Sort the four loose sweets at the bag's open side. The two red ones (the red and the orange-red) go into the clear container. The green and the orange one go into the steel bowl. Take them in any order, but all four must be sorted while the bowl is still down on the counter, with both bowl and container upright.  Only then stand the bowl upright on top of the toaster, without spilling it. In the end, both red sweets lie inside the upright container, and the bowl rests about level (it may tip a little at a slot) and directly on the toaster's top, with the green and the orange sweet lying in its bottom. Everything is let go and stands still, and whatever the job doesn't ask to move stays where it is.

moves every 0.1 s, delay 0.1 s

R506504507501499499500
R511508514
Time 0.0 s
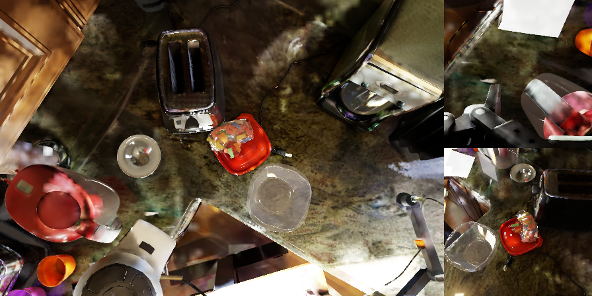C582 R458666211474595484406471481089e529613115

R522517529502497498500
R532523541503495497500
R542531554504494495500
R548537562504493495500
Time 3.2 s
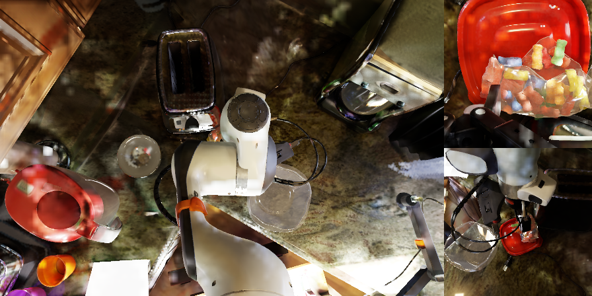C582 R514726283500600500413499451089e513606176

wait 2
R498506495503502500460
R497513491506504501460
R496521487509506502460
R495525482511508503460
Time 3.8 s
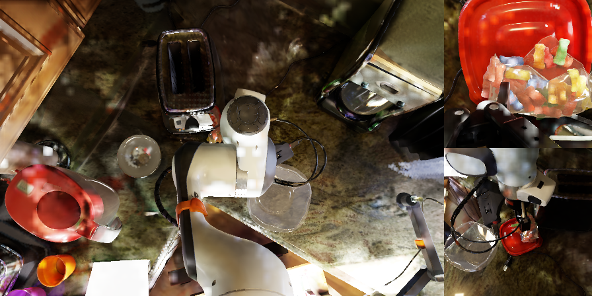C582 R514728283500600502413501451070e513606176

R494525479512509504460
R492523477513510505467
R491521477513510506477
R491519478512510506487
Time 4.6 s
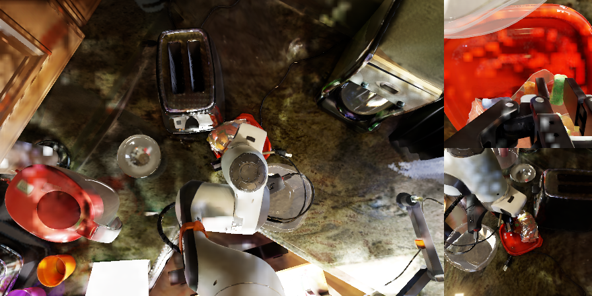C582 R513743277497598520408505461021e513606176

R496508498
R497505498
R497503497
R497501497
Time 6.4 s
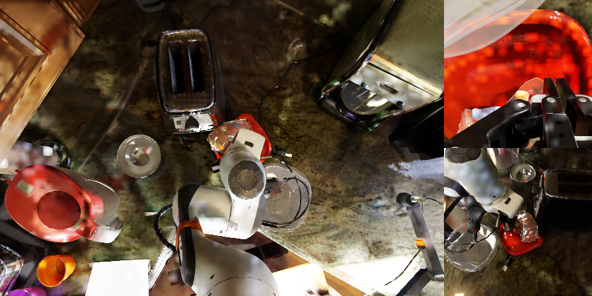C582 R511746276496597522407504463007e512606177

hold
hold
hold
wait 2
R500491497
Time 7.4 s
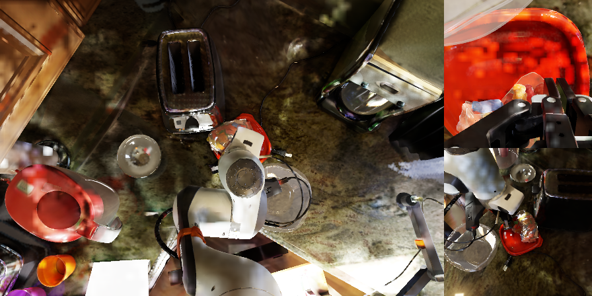C582 R511743275496598520408505462007e513605174

R455439503485499500494
R431456505484499500494
R414476506483498499494
R406494507483498498494
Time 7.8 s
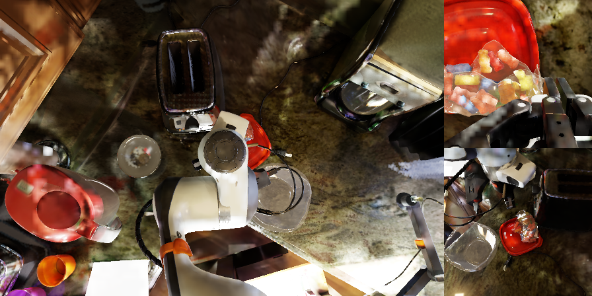C582 R501725274496600508408499460007e515603164

R402506508482499498494
R401512511482499499494
R400513513481499500494
R410527512482500500494
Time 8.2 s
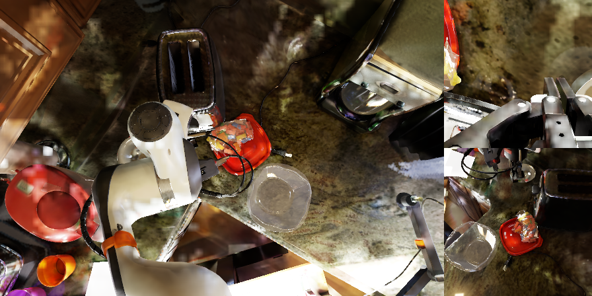C582 R471721271499600490410495457007e507605173

R420540511484500500494
R444553508488501501494
R463560506492501501494
R479554504495502501494
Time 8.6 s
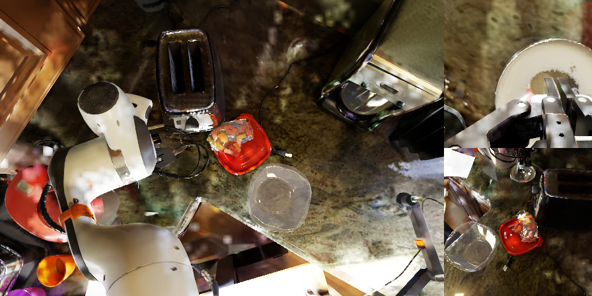C582 R451730271501598478411490456007e498612186

R485545505497502502494
R486533505499503503494
R485526504499502503494
R486518504499502503494
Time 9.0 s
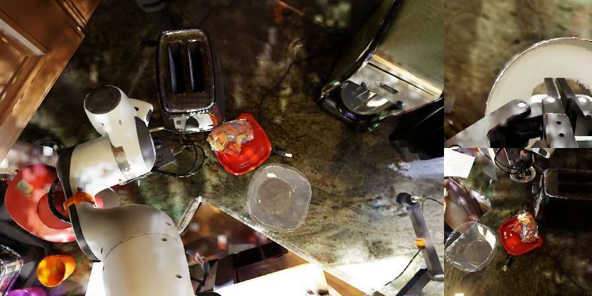C582 R450741271502597475411490456007e494616193

R486514503499502503494
R486511504500502503494
R486510504500502503494
R487510503500502503519
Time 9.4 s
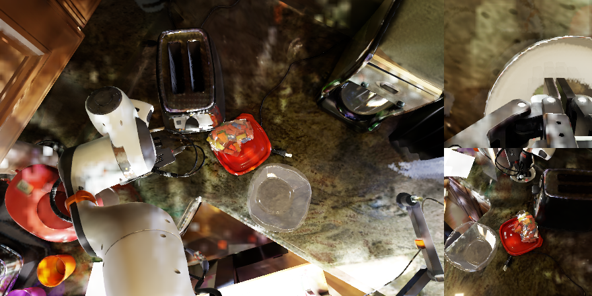C582 R450742271502597475411490456007e494616193

R487510503499502503519
R489510503499502502517
R492508503499501502507
R496504504
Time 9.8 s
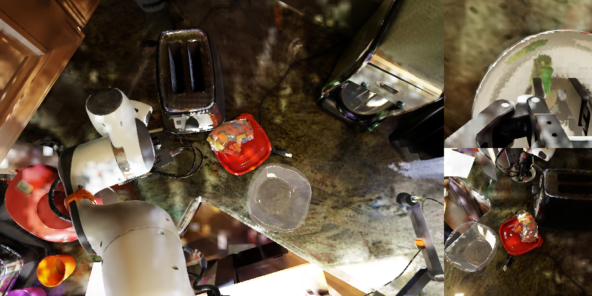C582 R447744271499597475410488457026e493617194

R498501503
R500498502
R501497501
R502498499
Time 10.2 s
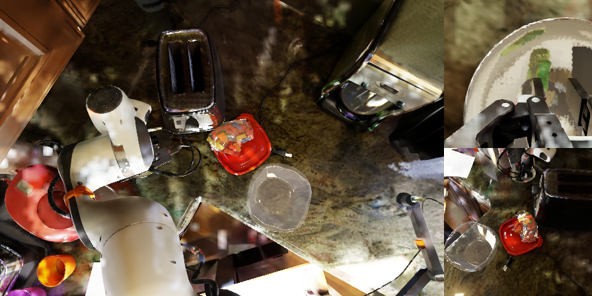C582 R446745272498597475410488458025e492618196

R502499498
R503499498
R502499498
R502499497
R501499497
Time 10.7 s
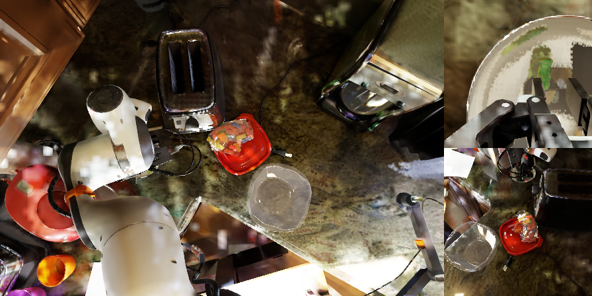C582 R446745272498597475410487458025e493618196

R501499497
R501499497
R502499497
R502499498
R502499498
R501499498
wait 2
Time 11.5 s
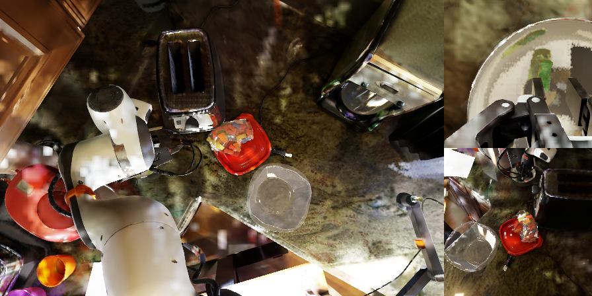C582 R447745272498597474410487458025e493618196

hold
hold
hold
hold
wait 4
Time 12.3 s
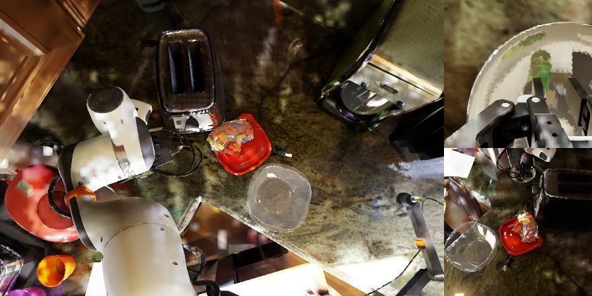C582 R447745272498597474410487458025e493618195

hold
R500490502
R500479503
R503458505
R505441508
R526434511503506499536
R547434513505512498536
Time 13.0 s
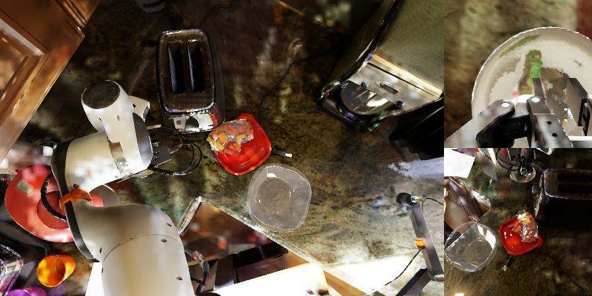C582 R447734272498597474410487458027e496615191

R572453510507518496532
R589472506508522495522
R597495500508525494513
R597509499510527494500
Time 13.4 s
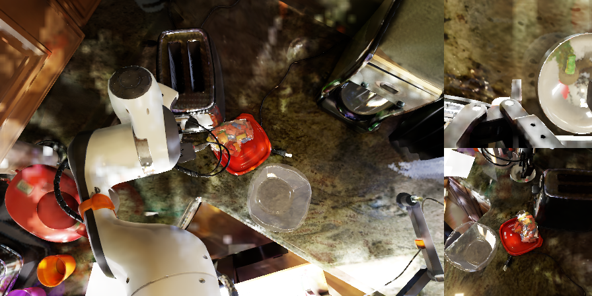C582 R466719276495598480405489471059e503609182

R591521500510526494500
R585527500510525494500
R569532501510523495500
R556535502509521495500
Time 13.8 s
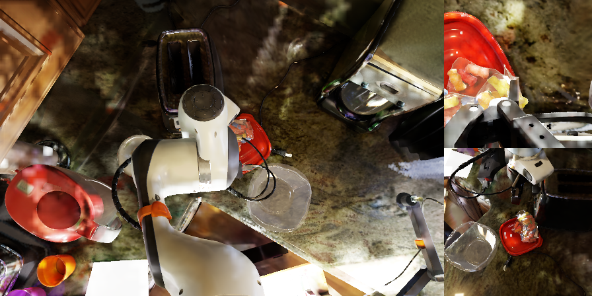C582 R494725276494599489400494495061e510606176

R538533502508517496500
R526530503506513496500
R517525505505510496500
R513522508504509496500
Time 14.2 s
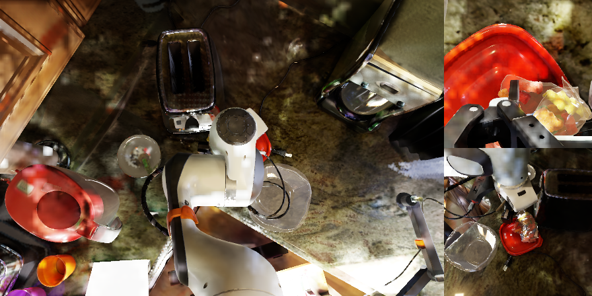C582 R506734275495600496401495510061e512605175

R510516509503506496500
R508510510502504497500
R507506510502503497500
R506504510502503497500
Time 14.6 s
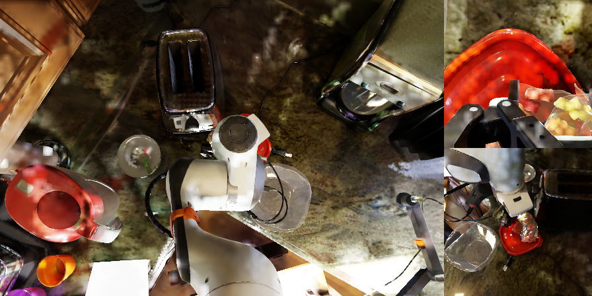C582 R507738274495600498401495514061e512606176

R506503510502503497500
R506504510502503497500
R505504508501502497500
R503503506
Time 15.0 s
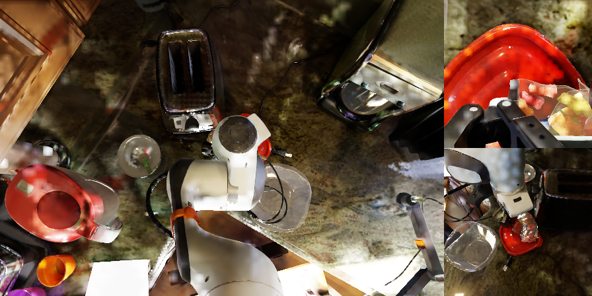C582 R508738276496600499401496516061e512606177

R501502505
R500500505
R499498504
R499498502
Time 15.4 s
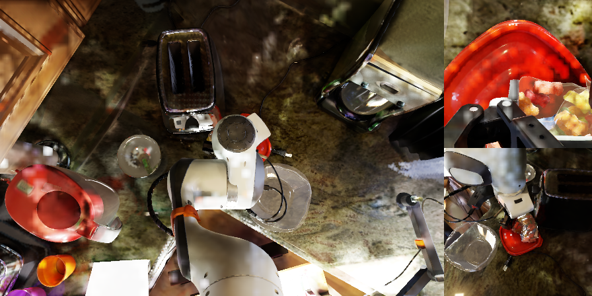C582 R509739277498600500401498516061e512606178

hold
hold
R499500498
R499500498
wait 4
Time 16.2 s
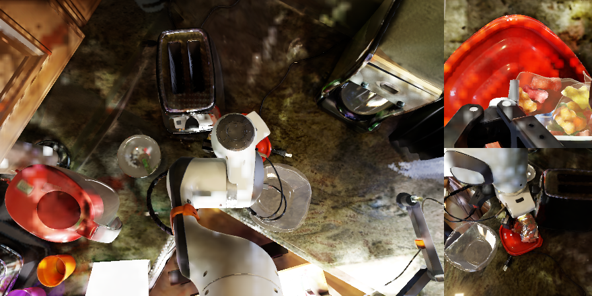C582 R509739277498600500401498516061e512607178

hold
hold
hold
hold
R500505500499500500480
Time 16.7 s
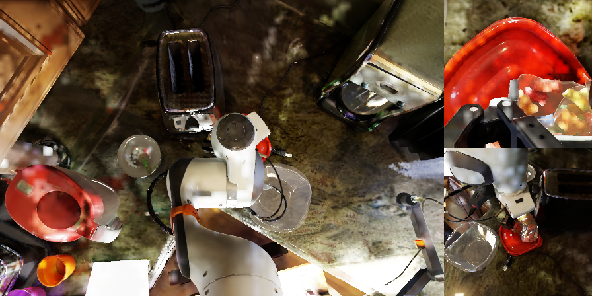C582 R509739277498600499401498516061e512607178

R500510500498500500480
R500516500497500500483
R500519501497500501494
R499520502
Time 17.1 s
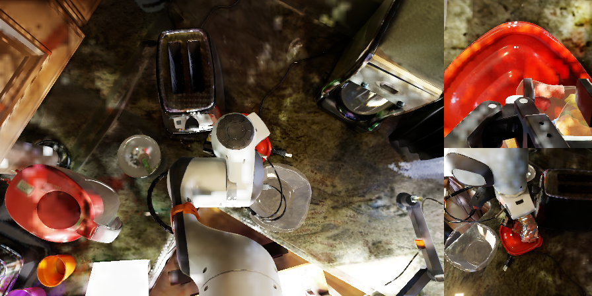C582 R509741276499600498401499516041e511607180

R499519503
R498515504
R498512506
R497508506503499502500
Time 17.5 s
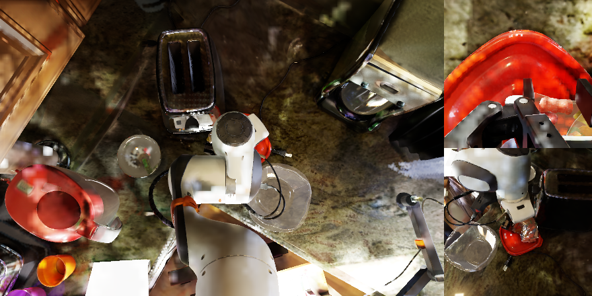C582 R509746275499600494401500517041e510608183

R497505506503499502500
R497504506503499502500
R497503505502499502500
R497503505502499502500
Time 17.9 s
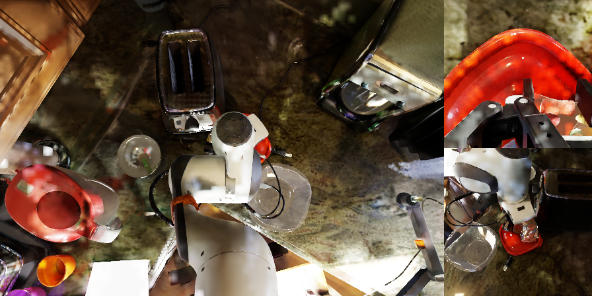C582 R510747276499600495401500517041e510609184

R497503505502499502500
R497502504502499502500
R498502502
R499501501501499501460
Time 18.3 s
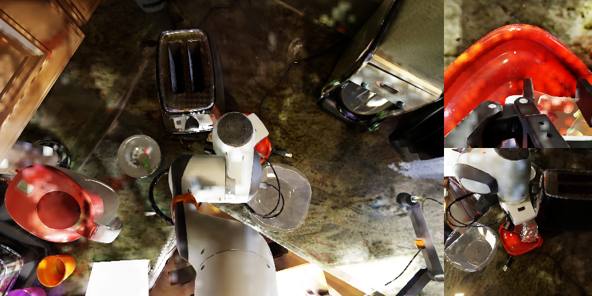C582 R509748277498600496401499517041e510609185

R499500500500499500460
R500500499500499500463
R500500499500500500474
R501499499500500500476
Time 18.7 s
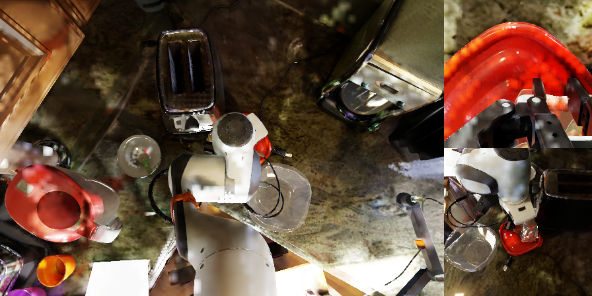C582 R509748277498600497401498516025e510609185

R501499499500500500476
R501499499500500500477
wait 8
R501490498
R502480498500499500490
R503462496500495500490
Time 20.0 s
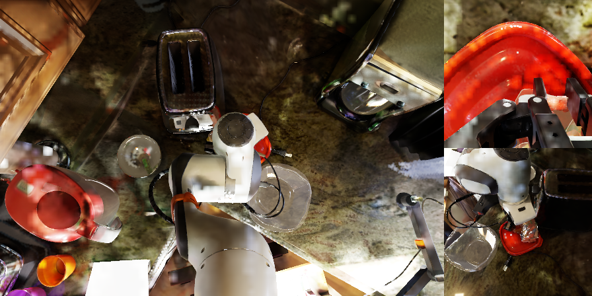C582 R509747277497600497401498516024e510609184

R505446493500491499490
R509426488500487499490
R514413484500484499490
R531422468501481499490
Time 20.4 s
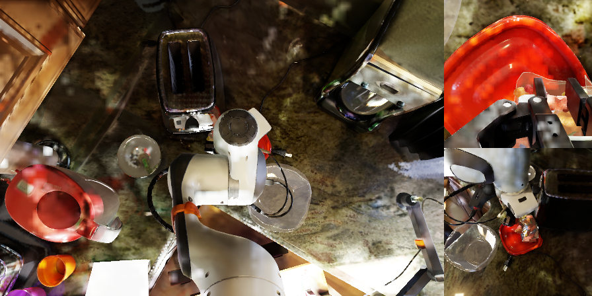C582 R509737277498600498400498509024e512606178

R547436454501479499490
R562463439501479499490
R568483428500480499490
R565506426501481499490
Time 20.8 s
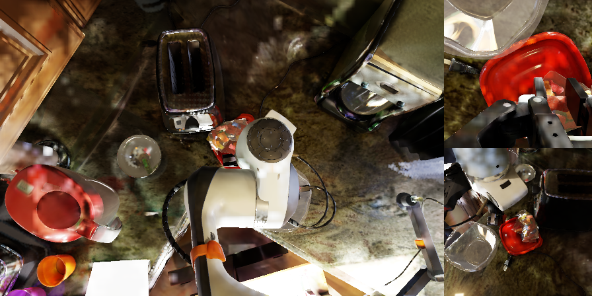C582 R524716267499600499401499487024e518603157

R560520428501481499490
R539543447501486500490
R521560467502491500490
R506565484501495500490
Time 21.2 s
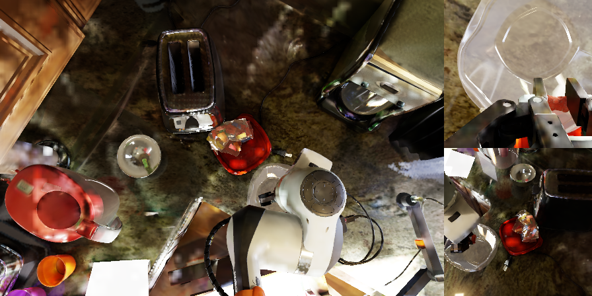C582 R542722248499600499404499471024e522603143

R501563494
R501552501
R501542504
R500531506
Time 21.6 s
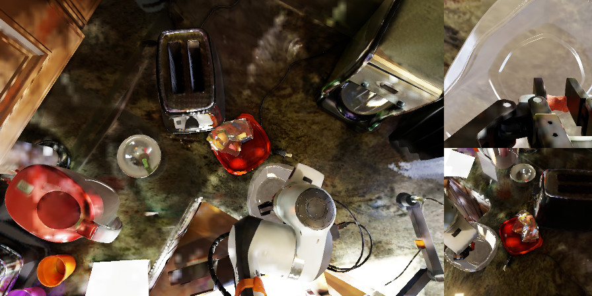C582 R543738244500600500405500468024e523603150

R500524506
R500515505
R500509505
R499505505
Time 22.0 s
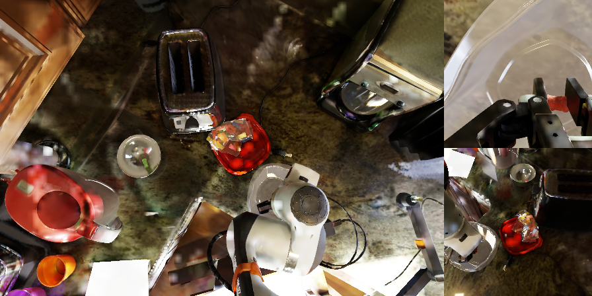C582 R543745245500600499405500468024e522603158

R499503505
R499502505501501501518
R499502504501501501518
R499502504501501500518
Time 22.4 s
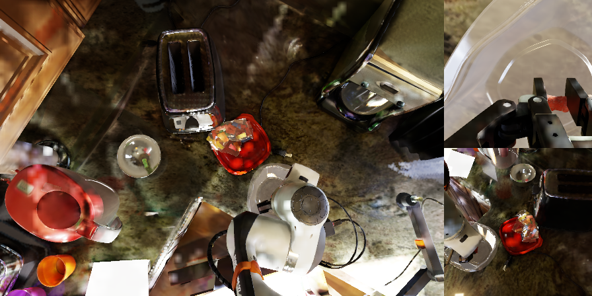C582 R543746245500600499405500468028e522603159

R500502503500500500510
R500501502
hold
R501499501
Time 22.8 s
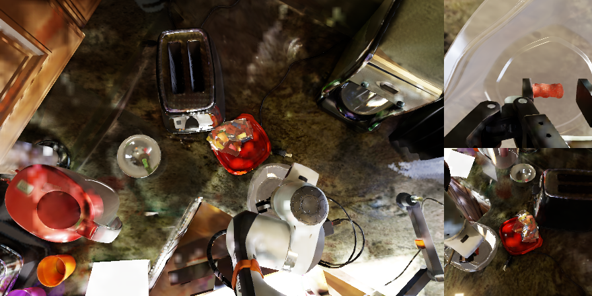C582 R543746245500600500405500468042e522603159

R501499502
hold
hold
hold
hold
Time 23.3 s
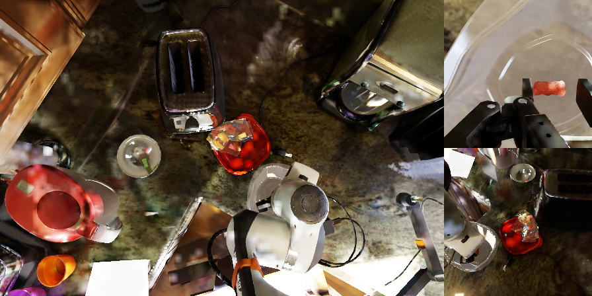C582 R543746246500600500405500468042e522603160

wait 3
R500489499
R500479498
R500461497
R499444497
R497425499
R496413502
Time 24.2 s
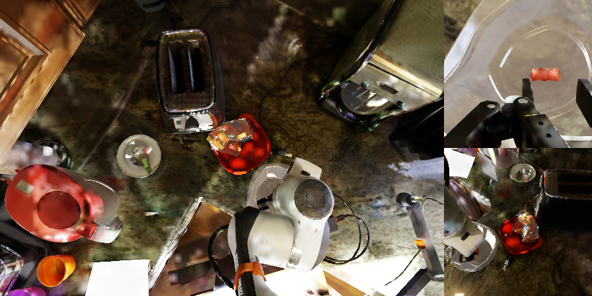C582 R542738247499600499406498467042e523603154

R483426519502500501500
R472445536503498504500
R460473551503496506500
R452495561501494507500
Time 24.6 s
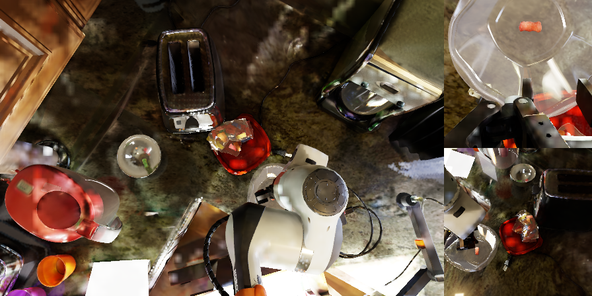C582 R537717255495600503406496465042e523603145

R456519560500493507500
R464536559500493507500
R479548547500494505500
R491552535500494504500
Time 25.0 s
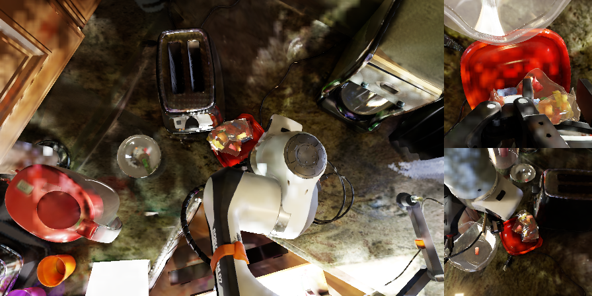C582 R521719271484599505410487458042e521603159

R499546523501496502500
R502537516501497501500
R503527511501498501500
R502520509502498501500
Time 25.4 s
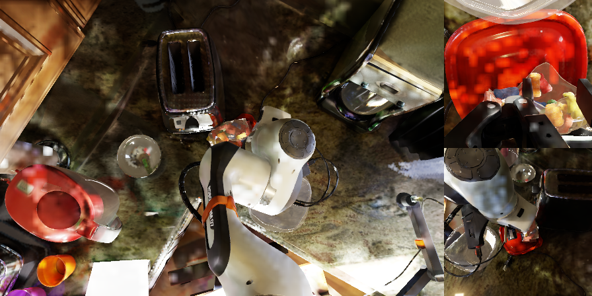C582 R518733277480598503413484454042e516605174

R503511507
R503506505
R503502503
R503500503
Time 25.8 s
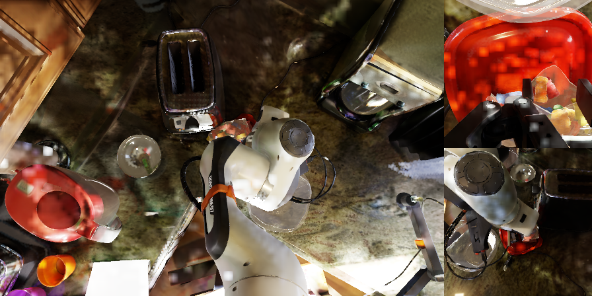C582 R518737278479598504413483453042e514606178

R503500502
R503500502
R503500501
R502501500
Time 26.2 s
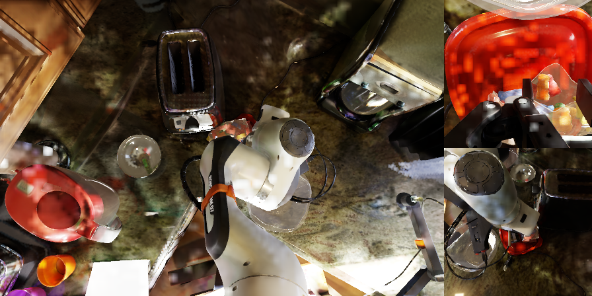C582 R518737279479598505413484453042e514606178

R502501499
hold
hold
hold
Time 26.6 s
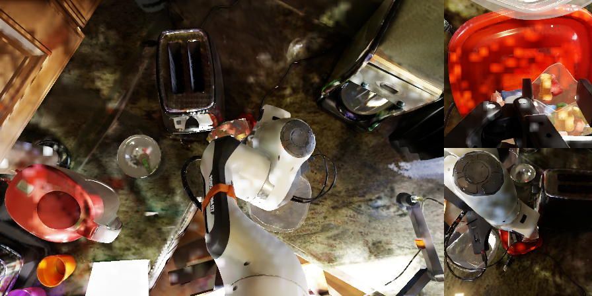C582 R519737279479598505413484453042e514607178

hold
R498508500500500499487
R496516501501499498487
R494522502501499498490
R492525501
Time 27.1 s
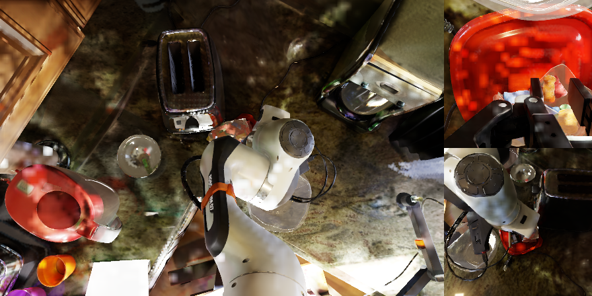C582 R519738280480598505413485453029e514607179

R493521500
R495516500
R496509500
R497504500
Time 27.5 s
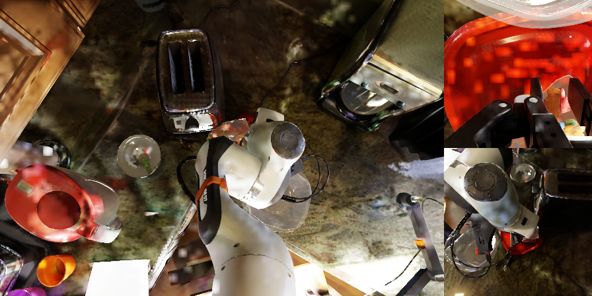C582 R517745280481598505413486452029e512609184

R497501500
R497499500
R497499500
R497499500
R497499500
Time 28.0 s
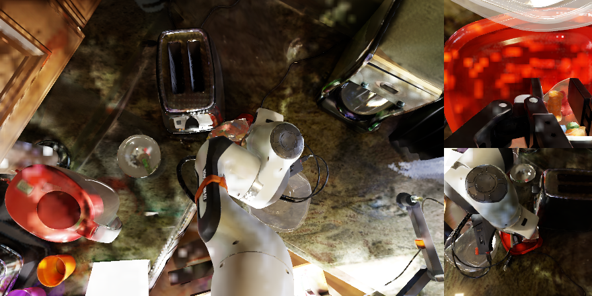C582 R517746280481598505413486452029e511609185

R498499500
R499499500500501500472
R500499500500501500472
R501499499500501500475
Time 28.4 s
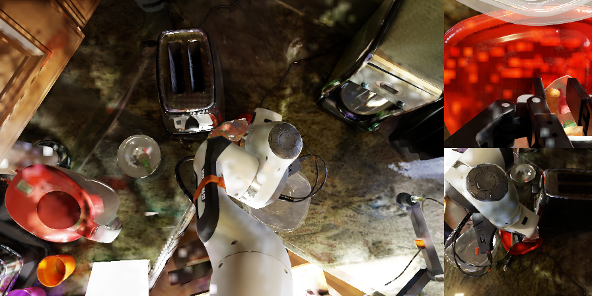C582 R516746280481598506414486452020e511609185

R501499499499501500486
R501499499499501500492
R500499499499501500493
R500499499499501500493
